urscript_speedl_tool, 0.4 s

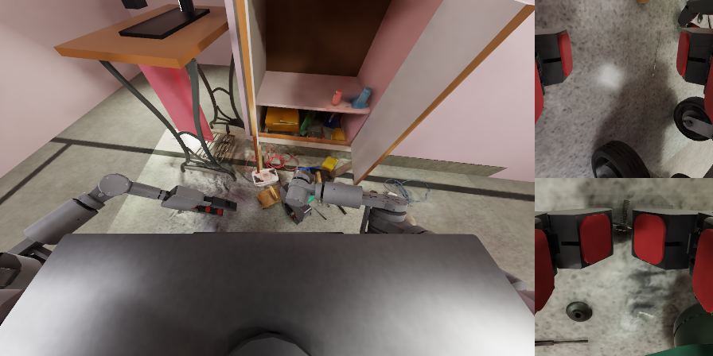R 146 922 310, 5 100 3, -57 0 82, 3. L -222 774 288, 69 73 6, 73 -68 -6, 106. Base. Camera 931, 0 84 54, 100 0 0

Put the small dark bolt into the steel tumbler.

speedl(in_tool([-0.001, 0.001, -0.049, 0.00, 0.00, 0.00]), a=5) # right
rq_move(255) # right
speedl(in_tool([0.000, 0.000, 0.000, 0.00, 0.00, 0.00]), a=5) # left
rq_move(0) # left
set_base([0.000, 0.000, 0.000])
